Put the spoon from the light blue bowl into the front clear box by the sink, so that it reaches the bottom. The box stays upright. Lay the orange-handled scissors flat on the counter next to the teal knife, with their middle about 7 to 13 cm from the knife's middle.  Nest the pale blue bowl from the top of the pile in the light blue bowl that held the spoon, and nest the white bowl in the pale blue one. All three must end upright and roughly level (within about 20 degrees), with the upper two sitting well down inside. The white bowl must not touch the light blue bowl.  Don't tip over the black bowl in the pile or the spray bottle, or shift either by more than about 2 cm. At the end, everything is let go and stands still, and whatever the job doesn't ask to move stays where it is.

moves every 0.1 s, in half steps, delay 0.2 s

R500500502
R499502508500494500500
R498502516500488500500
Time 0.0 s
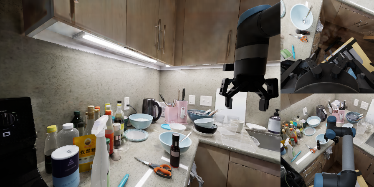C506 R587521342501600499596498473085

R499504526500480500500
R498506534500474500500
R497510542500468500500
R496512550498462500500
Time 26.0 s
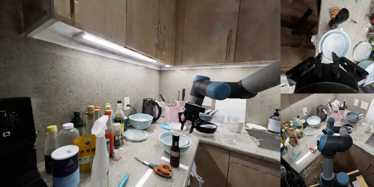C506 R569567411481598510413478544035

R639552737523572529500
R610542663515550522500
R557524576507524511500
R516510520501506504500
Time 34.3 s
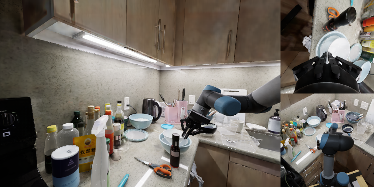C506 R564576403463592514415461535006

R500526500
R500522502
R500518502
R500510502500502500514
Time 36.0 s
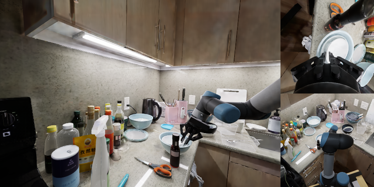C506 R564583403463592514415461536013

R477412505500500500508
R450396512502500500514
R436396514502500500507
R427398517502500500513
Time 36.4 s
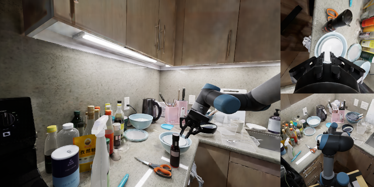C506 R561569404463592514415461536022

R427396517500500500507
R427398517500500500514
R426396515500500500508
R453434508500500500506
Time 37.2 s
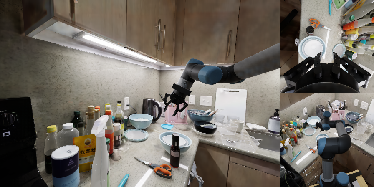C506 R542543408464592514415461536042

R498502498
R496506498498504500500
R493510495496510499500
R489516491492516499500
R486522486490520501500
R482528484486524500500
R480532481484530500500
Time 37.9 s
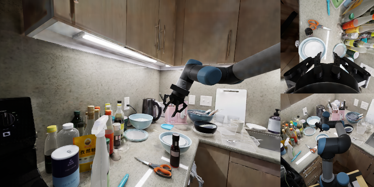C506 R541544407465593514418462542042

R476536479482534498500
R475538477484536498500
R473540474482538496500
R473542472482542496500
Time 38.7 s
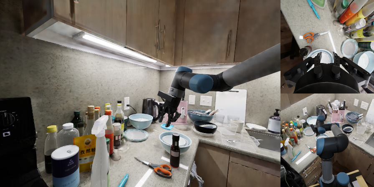C506 R531557399473596509449478583042

R472548464483550494500
R473548462485552494500
R473548462487550492500
R475546462487550494500
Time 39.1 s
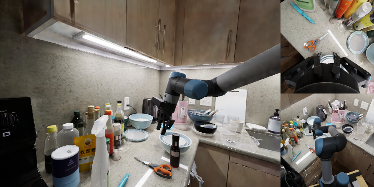C506 R527564393478597506474488596042

R477544463489548493500
R479542463489548493500
R480540463491546493500
R482538465493544495500
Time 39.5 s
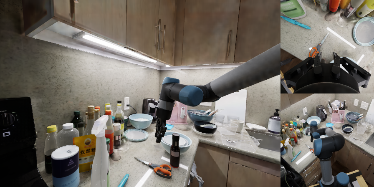C506 R523572387484599505504496600042

R484536466495540493500
R484534468495538493500
R485530472495534493500
R489528474497530496500
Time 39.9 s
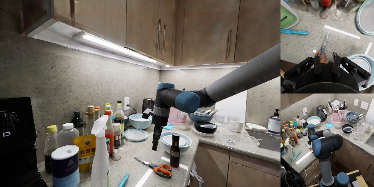C506 R519578381489599504531499595042

R493522479499524496500
R494520481498520498500
R496514485498516498500
R497512490498510498500
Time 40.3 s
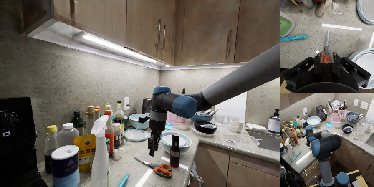C506 R517583377493600504549500587042

R499506494
R499504496
hold
hold
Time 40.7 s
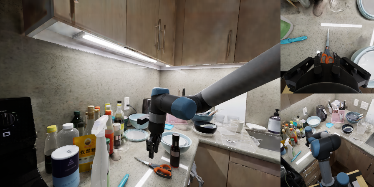C506 R517584376494600504553500585042

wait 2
R500512500
R498522502
R498532502500498500500
R498532502
R498532500
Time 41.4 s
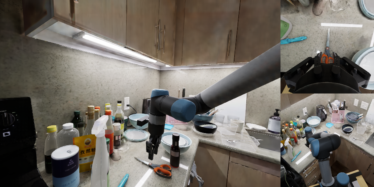C506 R517586376494600504553500585042

R498530500
R498530500
R498532500
R498530500
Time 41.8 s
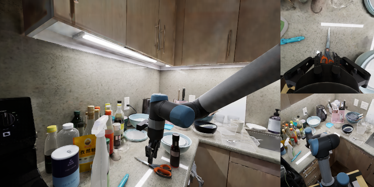C506 R516592376494600504552500585042

R498526500
R500520500
R500514498
R500508498500500500460
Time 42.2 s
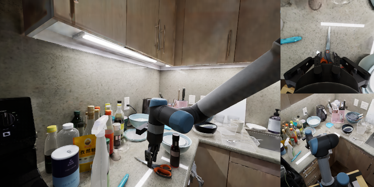C506 R516596376494600504552500585042

R500504498500500500460
R500502500500500500461
R500502500500500500476
R500502500500498500478
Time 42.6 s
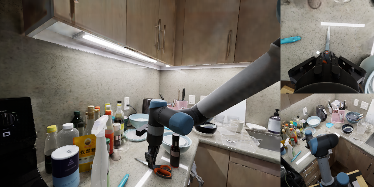C506 R516598376494600504552500585023

R500502500500500500478
R500502498500500500478
R502502498
hold
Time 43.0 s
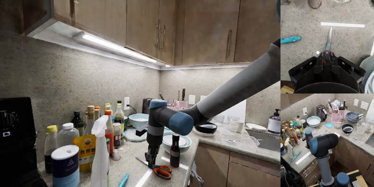C506 R516598376494600504552500585022

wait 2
R502490498
R502478496
R511452477
R519432462
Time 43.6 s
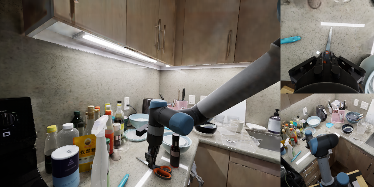C506 R516597376494600504552500585022

R529420443
R532422438
R535424432
R533424432
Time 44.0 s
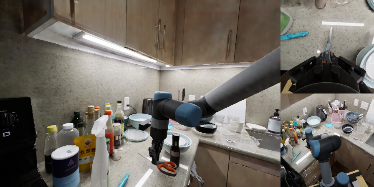C506 R520586369495600503552500585022

R522450456
R508476481
hold
hold
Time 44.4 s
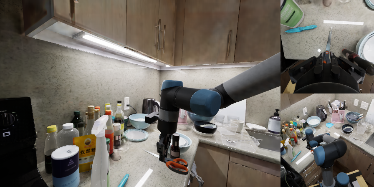C506 R525576359495600504552500586022

R500498500500498500490
R496500498500490500490
R491504493500480500490
R485508488500470500490
R482512486500462500490
R478516481500454500490
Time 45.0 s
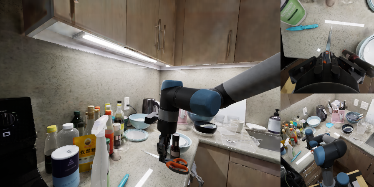C506 R524576358494600503545500589022

R474520479500446498490
R473522474498440498490
R471524472498436498490
R471524472498434500490
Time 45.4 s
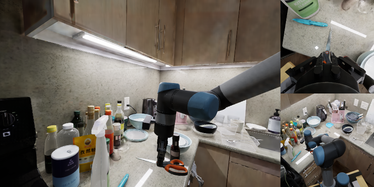C506 R520579354494600502518499598022

R470524470500432500490
R470524470500432502490
R470522470500432502490
R474524470500434502490
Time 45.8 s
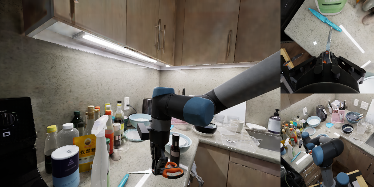C506 R515583349495600499477500597022

R476522471500436500490
R477522473500442502490
R479518475498448502490
R481516477498456502490
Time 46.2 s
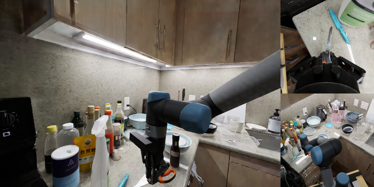C506 R510587343496600496436500577022

R484514480498462500490
R488512486500472500490
R491508493500482500490
R494502497500492502490
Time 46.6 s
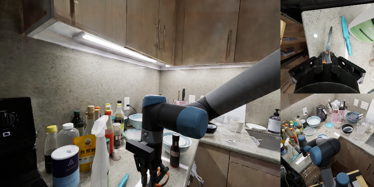C506 R508590339496600494419500559022

R498502500
hold
hold
hold
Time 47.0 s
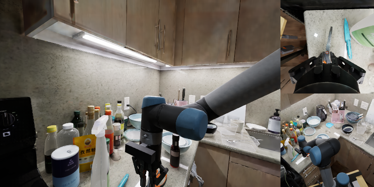C506 R507590338496600494418500557022

R500512502
R498524502
R500532500
R500534500
R502528498
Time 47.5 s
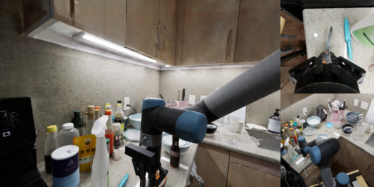C506 R507593339496600494417500556022

R500524500
R500514498500500498520
R500508500500500498520
R502502498500500500520
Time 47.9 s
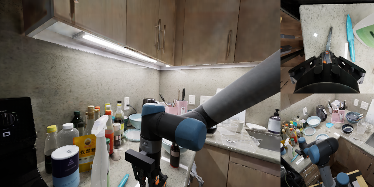C506 R507597339496600494417500556022

R502502500500500500512
hold
hold
hold
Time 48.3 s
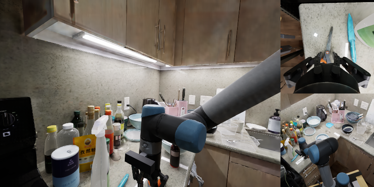C506 R507597339496600494417500556042

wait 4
R500484500
R500468500
R510438503500500500508
R519420506500500502508
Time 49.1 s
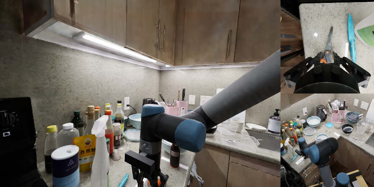C506 R507595338497600494417500556042

R541404513500500502524
R555404515500500502518
R564404518502500500533
R566406519502500500521
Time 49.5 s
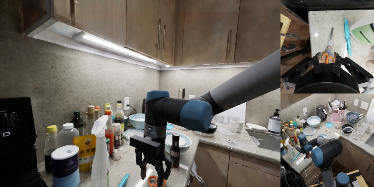C506 R512583340496600494417500556058

R543440512500500500517
R519472506500500500506
hold
hold
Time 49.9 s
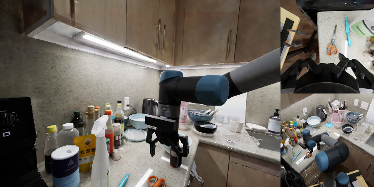C506 R522569342496600494418500557085

hold
hold
hold
hold
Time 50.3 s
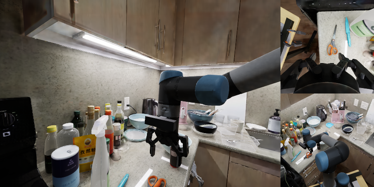C506 R522569342496600494418500557085

hold
hold
hold
hold
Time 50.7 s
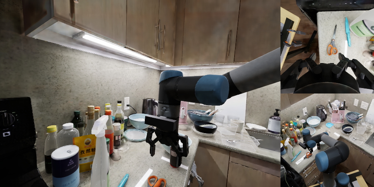C506 R522569342496600494418500557085

hold
hold
hold
hold
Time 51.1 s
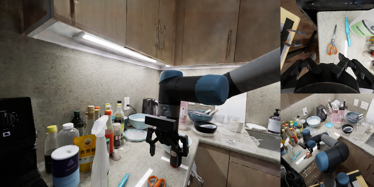C506 R522569342496600494418500557085

done
